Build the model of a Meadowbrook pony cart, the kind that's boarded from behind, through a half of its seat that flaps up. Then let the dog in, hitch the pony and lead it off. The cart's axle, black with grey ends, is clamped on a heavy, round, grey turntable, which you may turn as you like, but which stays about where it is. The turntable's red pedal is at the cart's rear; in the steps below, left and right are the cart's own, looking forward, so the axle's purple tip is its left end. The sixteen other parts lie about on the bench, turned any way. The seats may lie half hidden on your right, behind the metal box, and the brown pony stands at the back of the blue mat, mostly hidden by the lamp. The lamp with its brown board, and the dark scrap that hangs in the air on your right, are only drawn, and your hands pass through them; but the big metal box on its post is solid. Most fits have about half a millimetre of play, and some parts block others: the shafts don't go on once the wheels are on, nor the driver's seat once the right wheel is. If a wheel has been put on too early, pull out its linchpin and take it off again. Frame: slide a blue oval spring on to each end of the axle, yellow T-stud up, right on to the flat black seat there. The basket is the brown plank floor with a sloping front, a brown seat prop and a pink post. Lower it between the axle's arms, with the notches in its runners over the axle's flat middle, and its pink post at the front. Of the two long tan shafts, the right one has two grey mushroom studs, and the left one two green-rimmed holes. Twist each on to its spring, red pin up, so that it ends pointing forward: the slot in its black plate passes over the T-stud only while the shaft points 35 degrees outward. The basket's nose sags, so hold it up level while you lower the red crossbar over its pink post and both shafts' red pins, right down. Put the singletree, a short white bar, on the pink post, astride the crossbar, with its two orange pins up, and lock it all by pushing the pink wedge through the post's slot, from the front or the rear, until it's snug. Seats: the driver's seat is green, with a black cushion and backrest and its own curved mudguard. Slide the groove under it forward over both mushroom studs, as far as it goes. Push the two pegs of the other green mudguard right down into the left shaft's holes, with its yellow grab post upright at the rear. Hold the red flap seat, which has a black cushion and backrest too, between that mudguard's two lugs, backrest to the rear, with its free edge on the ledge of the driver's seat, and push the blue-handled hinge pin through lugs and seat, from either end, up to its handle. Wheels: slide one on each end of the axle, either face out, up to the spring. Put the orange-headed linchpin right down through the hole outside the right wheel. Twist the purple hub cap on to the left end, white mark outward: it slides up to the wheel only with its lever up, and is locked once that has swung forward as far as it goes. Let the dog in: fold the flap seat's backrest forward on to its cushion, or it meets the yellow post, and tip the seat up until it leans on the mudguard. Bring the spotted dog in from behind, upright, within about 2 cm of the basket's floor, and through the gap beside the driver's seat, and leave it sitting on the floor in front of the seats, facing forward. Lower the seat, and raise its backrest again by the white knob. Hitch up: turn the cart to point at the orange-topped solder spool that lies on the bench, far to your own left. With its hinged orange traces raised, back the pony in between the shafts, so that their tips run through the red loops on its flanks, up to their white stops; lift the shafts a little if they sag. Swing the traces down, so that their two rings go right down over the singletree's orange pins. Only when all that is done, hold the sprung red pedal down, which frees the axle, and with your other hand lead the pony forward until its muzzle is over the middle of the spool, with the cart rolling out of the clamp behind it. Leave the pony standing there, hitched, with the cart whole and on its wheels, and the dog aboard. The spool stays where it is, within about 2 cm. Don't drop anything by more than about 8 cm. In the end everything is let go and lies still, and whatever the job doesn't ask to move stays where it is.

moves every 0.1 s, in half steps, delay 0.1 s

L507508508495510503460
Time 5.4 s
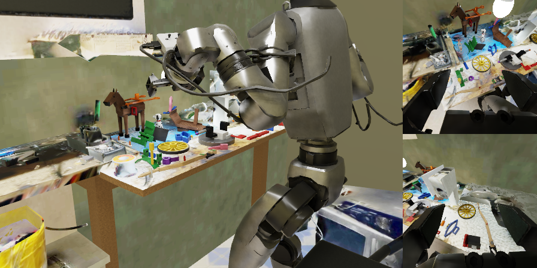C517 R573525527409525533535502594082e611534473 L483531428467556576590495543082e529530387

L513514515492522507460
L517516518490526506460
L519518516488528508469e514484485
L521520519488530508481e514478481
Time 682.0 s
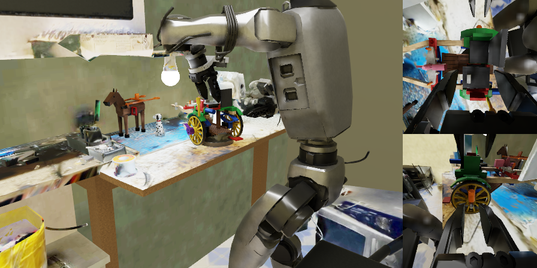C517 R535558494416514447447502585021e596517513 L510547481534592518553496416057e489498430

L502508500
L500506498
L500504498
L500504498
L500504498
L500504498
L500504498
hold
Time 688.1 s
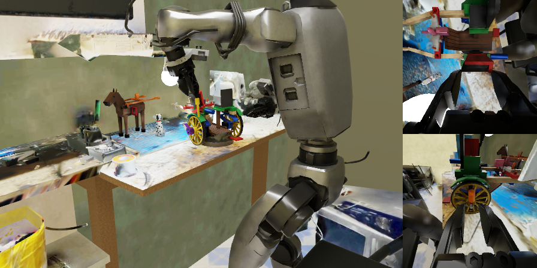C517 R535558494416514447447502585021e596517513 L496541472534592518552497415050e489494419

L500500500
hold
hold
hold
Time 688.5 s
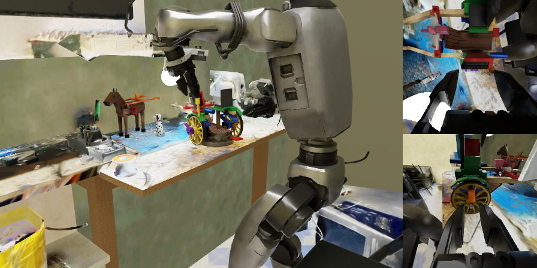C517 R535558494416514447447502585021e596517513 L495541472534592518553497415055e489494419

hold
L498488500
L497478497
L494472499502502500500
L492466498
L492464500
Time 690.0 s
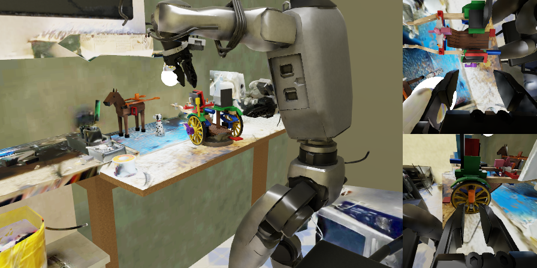C517 R535558494416514447447502585021e596517513 L494534471535592517553496415055e489492419

L500494502
L502494502
L501494504
L501494504
L501494504
L491494512508508512477
L481494521513514523477
L479496520513516523487
L477498520515516526500
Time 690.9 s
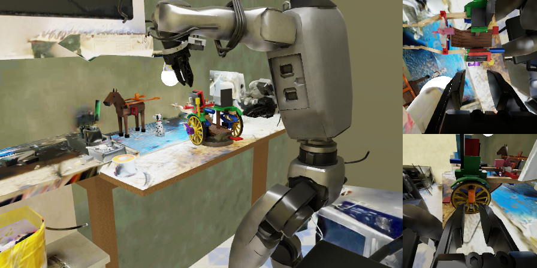C517 R535558494416514447447502585021e596517513 L491534473528594519549503413033e489492419

L477498524514518528500
L479498520513516523500
L479498520511518525500
L477498522511522527500
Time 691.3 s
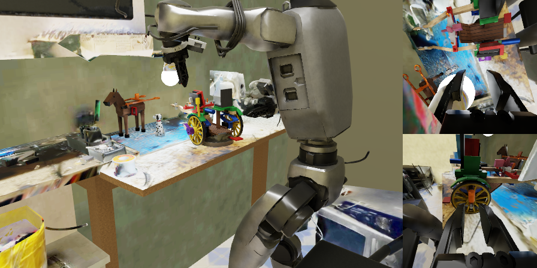C517 R535558494416514447447502585021e596517513 L488534476518595524539516409033e489492420

L480500518509518524500
L477498520507520524500
L473498521507522526500e500490510
L476498517505520524500e500488510
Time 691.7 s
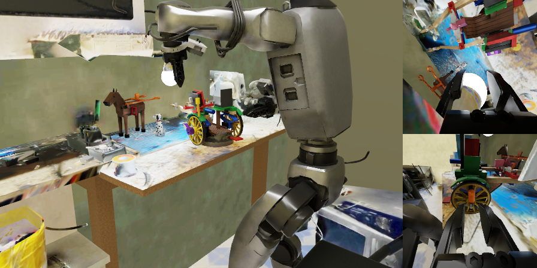C517 R535558494416514447447502585021e596517513 L485534479509596527526524406033e489492421

L476500515503520523500
L476504517501524523500
L478500518502520521500
L475498519500522520500
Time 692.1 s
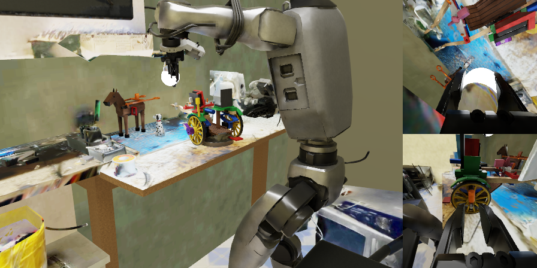C517 R535558494416514447447502585021e596517513 L482534482500596528510528405033e489491423

L475496521497526522500
L478498518498522520500
L474500515496522520500
L474502517493526521500
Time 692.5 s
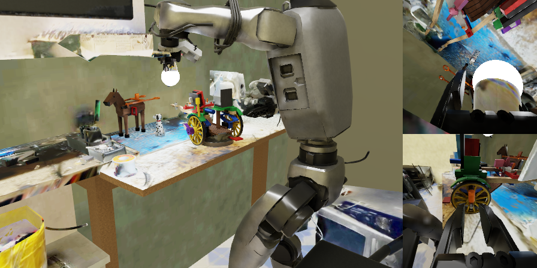C517 R535558494416514447447502585021e596517513 L478534485492596527493526404033e489491427

L478500518494524517500
L479508512493520515500
L479514512493520515500
L478520516491522514500
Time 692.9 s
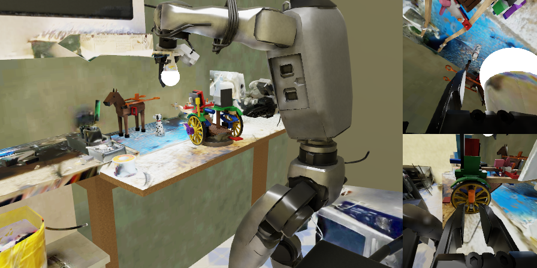C517 R535558494416514447447502585021e596517513 L475536489488596524476521405033e490491432

L481514510494516511500
L484518507494512509500
L487522505494510507500
L488528508492512507500
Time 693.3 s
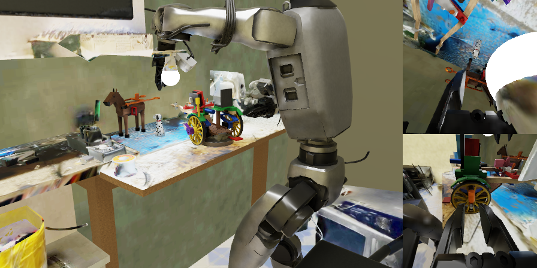C517 R535558494416514447447502585021e596517513 L473539491485596522467516407033e490492437

L487526505490512506500
L487524503490510506500
L489522502493508505500
L490518500495506505500
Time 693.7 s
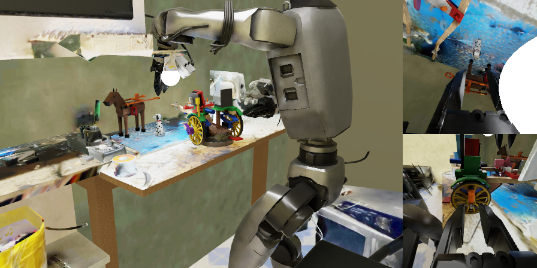C517 R535558494416514447447502585021e596517513 L471543492483597519460510409033e491494441

L490518500495506505500
L492516500495506505500
L492516500493506503500
L492514500495506503500
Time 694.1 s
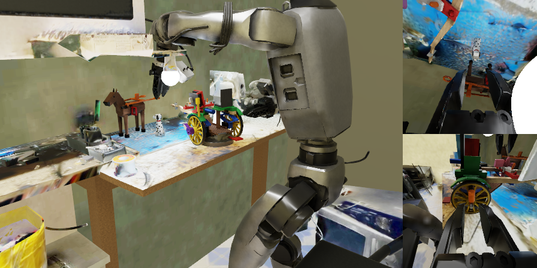C517 R535558494416514447447502585021e596517513 L471546493482597517457508410033e492495443

L492514500495506503500
L490512498495504503500
L494512499495504503500
L492510498495502503500
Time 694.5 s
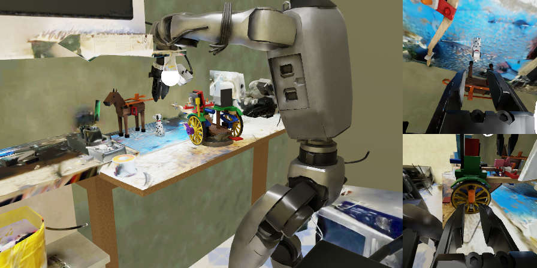C517 R535558494416514447447502585021e596517513 L470548494481597516454506412033e494496446

L493510496495502503500
L494510499495504503500
L493508496
L495508497495504503500
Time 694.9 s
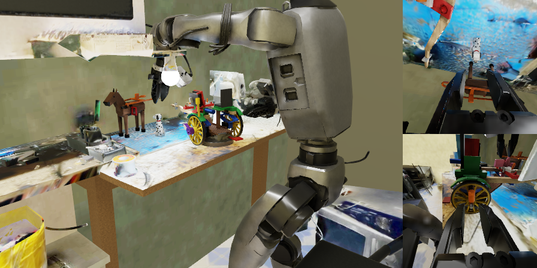C517 R535558494416514447447502585021e596517513 L470549494481597515452504412033e495497448

L493508496
L495510497495502503500
L493508496495502503500
L493508496495504503500
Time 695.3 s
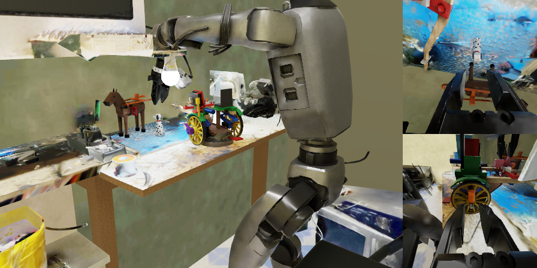C517 R535558494416514447447502585021e596517513 L469551494481597514451503413033e496497450

L491508496495504503500
L489506496497502505500
L491502494
L491500494
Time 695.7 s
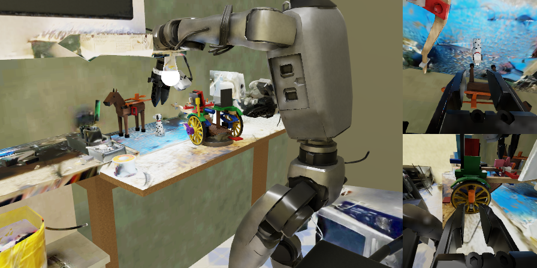C517 R535558494416514447447502585021e596517513 L469552495480597514449502414033e497498452

L497502495
L497502497
L497500497
L497500495
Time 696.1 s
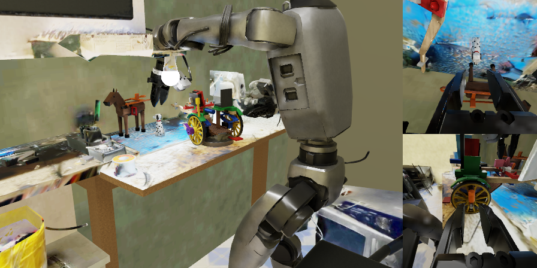C517 R535558494416514447447502585021e596517513 L469552495480597514449501414033e497498452

L495500495
L495500497
L497500497
L495500495
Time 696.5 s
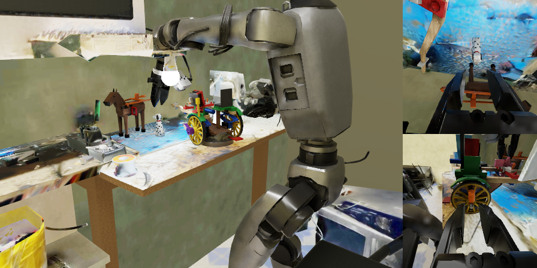C517 R535558494416514447447502585021e596517513 L469552495480597514449501414033e497498452

L495498495
L495500495
L495500495
L495500497
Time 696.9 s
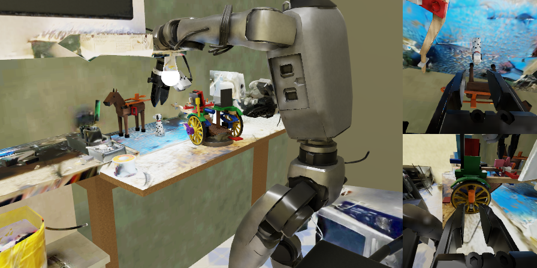C517 R535558494416514447447502585021e596517513 L469552495480597514449501414033e497498452

L495500495
L495500495
L495498495
L497500495
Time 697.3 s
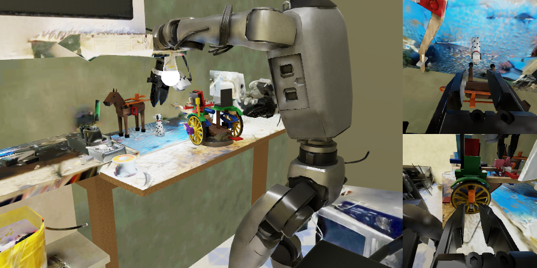C517 R535558494416514447447502585021e596517513 L469552495480597514449501414033e497498452

L497500497
L497500497
L497500497
L495500495
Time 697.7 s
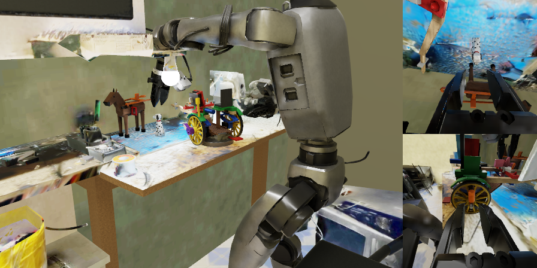C517 R535558494416514447447502585021e596517513 L469552495479597513449501414033e497498452

L495500495
L495504497
L497508497
L495510495
L493510494
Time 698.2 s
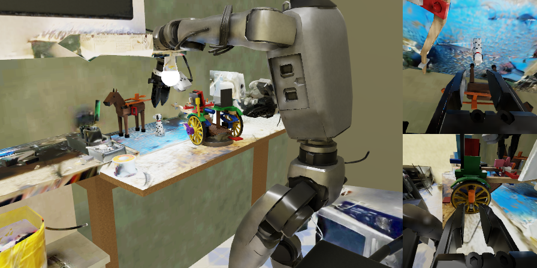C517 R535558494416514447447502585021e596517513 L469553495480597514449501414033e497499452

L493508494
L493508494
L493508494498498502500
L493508494
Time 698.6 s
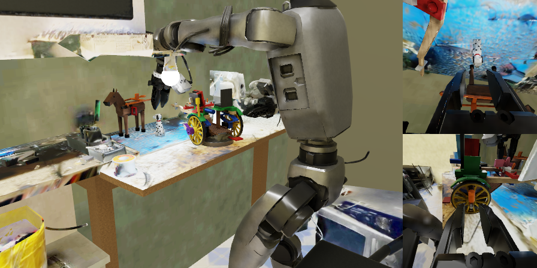C517 R535558493416514447447502585021e596517513 L469555495480597514449502414033e498499453

L493508494
L493508494
L493508494
L493508494
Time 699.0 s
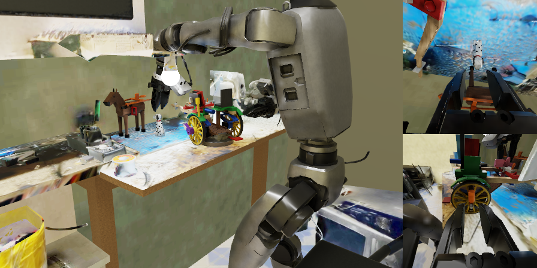C517 R535558493416514447447502585021e596517513 L469556495480597514450502414033e499500454

L493508494
L493508494
L493506494498500502500
L493504494
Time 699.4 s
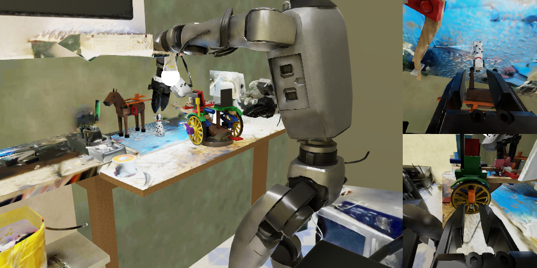C517 R535558493416514447447502585021e596517513 L469557495481597514450502414033e500501455

L493502494
L491500492
L491500492e493498492
L491500492e493498492
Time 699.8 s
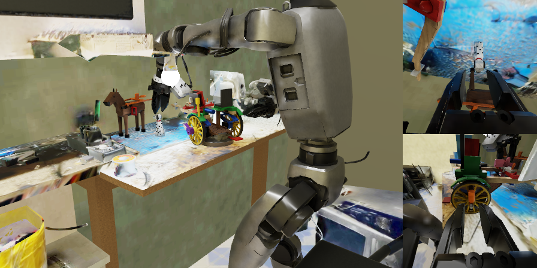C517 R535558493416514447447502585021e596517513 L469558495481597514450502413033e500502456

L495498497e493498492
L494496499e493496492
L494494501e491496492
L492492498e492496490
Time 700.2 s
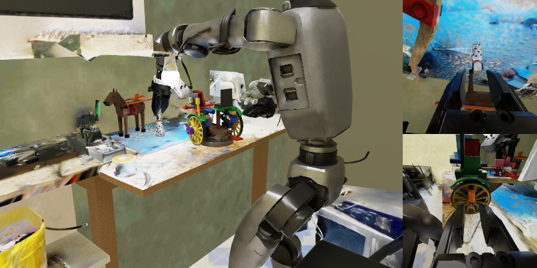C517 R535558493416514447447502585021e596517513 L469559494482597513450502414033e501502456

L490492498e492496490
L490492498e490496490
L490494498e492496490
L492494500e492496490
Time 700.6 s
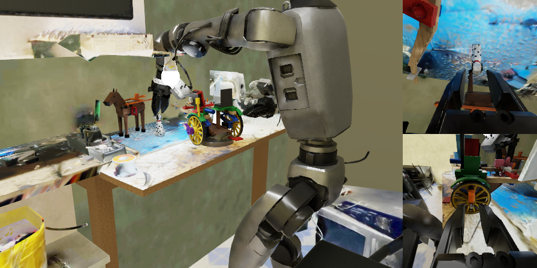C517 R535558493416514447447502585021e596517513 L469559494482598513450502413033e501502456

L492492500e492496490
L492496500
L490498500
L490500500
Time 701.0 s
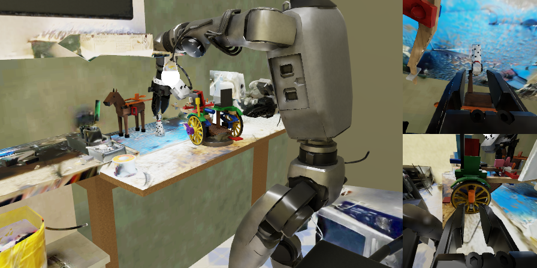C517 R535558493416514447447502585021e596517513 L470559494482598513450502414033e501502456

L488502497
L489504496
L488504497
L486500497
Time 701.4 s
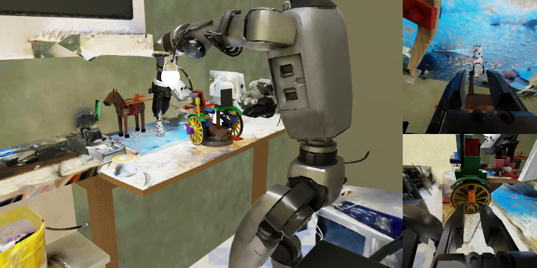C517 R535558493416514447447502585021e596517513 L470560495482597513450502414033e501503456

L486500497
L487502495
L487504495
L486504497
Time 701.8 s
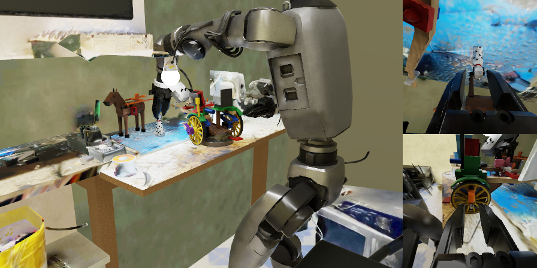C517 R535558493416514447447502585021e596517513 L470561495482597513450503414033e501503456

L486504497
L486504497
L484502497
L486498497
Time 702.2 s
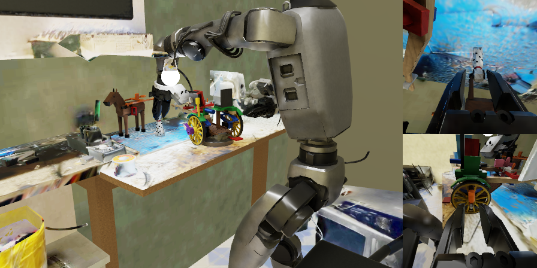C517 R535558493416514447447502585021e596517513 L470563495482597514450503414033e501504456

L486498497
L486498497
L488498497
L490496498
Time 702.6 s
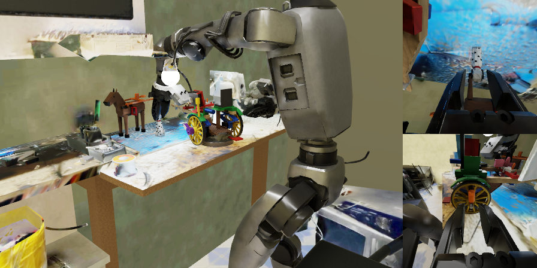C517 R535558493416514447447502585021e596517513 L469563494481597513450502413033e501504456

L492496498
L494498501
L494498501
L494498501
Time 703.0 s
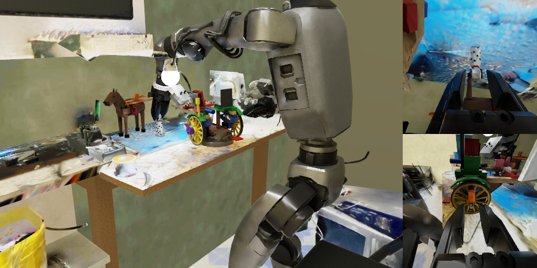C517 R535558493416514447447502585021e596517513 L469563494480597513450501413033e501504456

L494498501
L494498501
L496498501
L496498501
L496498501
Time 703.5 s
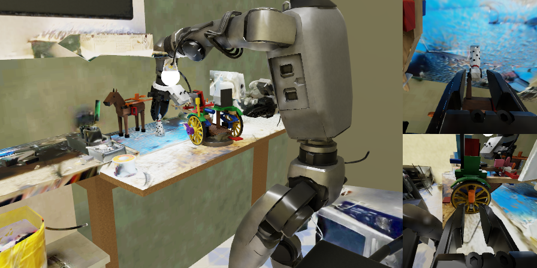C517 R535558493416514447447502585021e596517513 L468563494480597513450501413033e501504456

hold
hold
hold
hold
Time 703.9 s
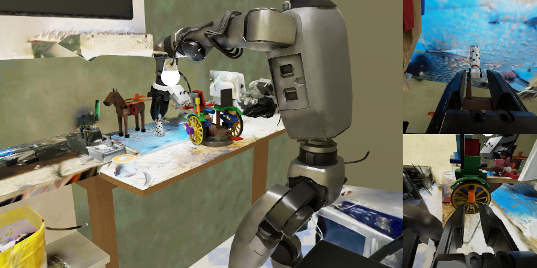C517 R535558493416514447447502585021e596517513 L468563494479597513450501413033e501504456

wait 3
L500498502500500500487
L502498502500500500487
L502498502500500500473
L500500502500500500479
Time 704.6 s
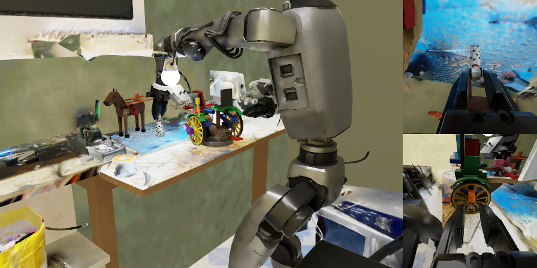C517 R535558493416514447447502585021e596517513 L468562494480597513450501413018e501504456

L500500502500500500483
L500500502500500500483
L500500500500500500483
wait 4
L500488502
L498476502
L500478500
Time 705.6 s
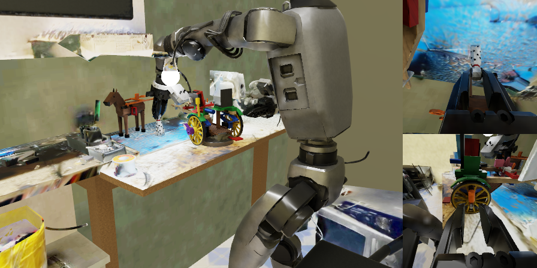C517 R535558493416514447447502585021e596517513 L468560495479597514450502413018e501503456

L502478500
L504474501
L502472500
L504474499
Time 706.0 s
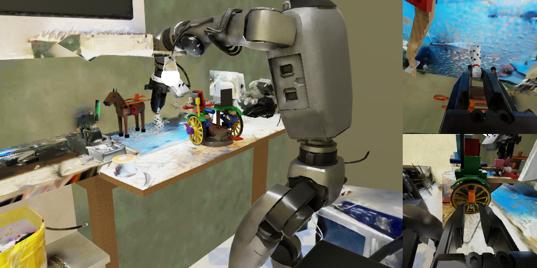C517 R535558493416514447447502585021e596517513 L467555495479597514450502413018e501500456

L504474499
L506470499
L506476499
L506488499e502496500
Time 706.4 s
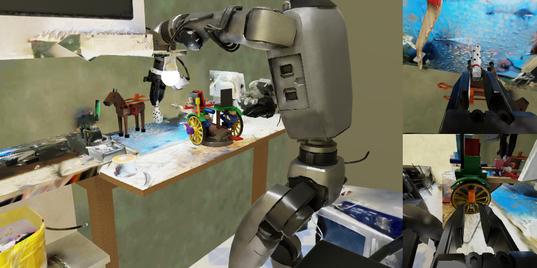C517 R535558493416514447447502585021e596517513 L467550495479597514450501413018e500497455

L506500499e503506505
L504502499e505510507
Le508512510
L503500503e512514513
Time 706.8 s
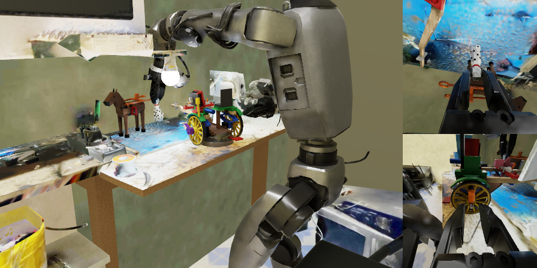C517 R535558493416514447447502585021e596517513 L467550494479597513451502413018e499495454

L503500503e513516517
Le513516517
L504502501e511516515
L502504498e511516515
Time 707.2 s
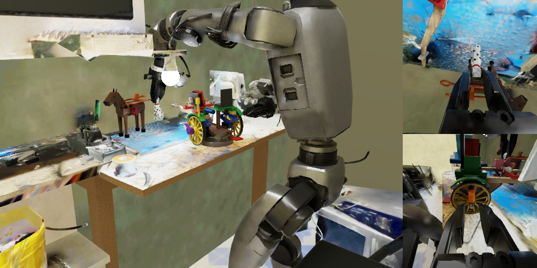C517 R535558493416514447447502585021e596517513 L467549495479597514450502413018e499495454

L502504498e511516515
L502506498e511516515
L503506497e511516515
L502506498e511516515
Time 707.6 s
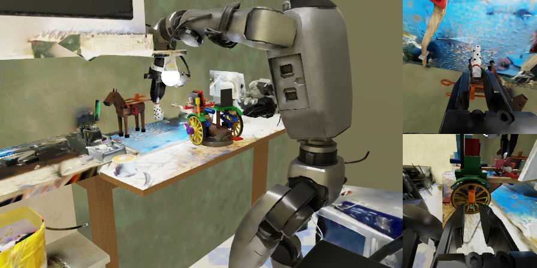C517 R535558493416514447447502585021e596517513 L467549495479597514450502413018e499495454

L504506499e511516515
L504504499e513516515
L504504499e511514515
L505506497e511514515
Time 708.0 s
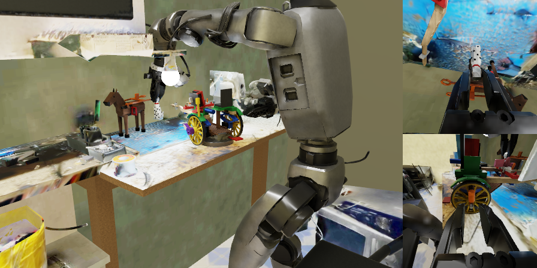C517 R535558493416514447447502585021e596517513 L467549494479597514450502413018e499495454

L504506501e513516517
L506504501e513516517
L504502501e513516517
L504504499e511514515
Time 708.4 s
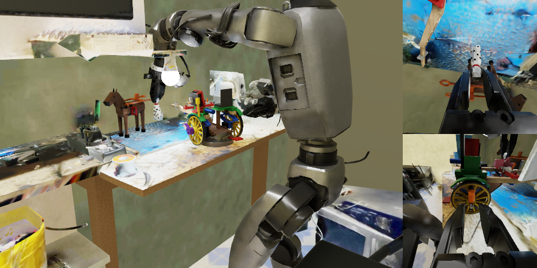C517 R535558493416514447447502585021e596517513 L467549495479597514450502413018e499495454

L504506499e513516515
L504504501e515516517
L506504501e515516517
L504504501e515516517
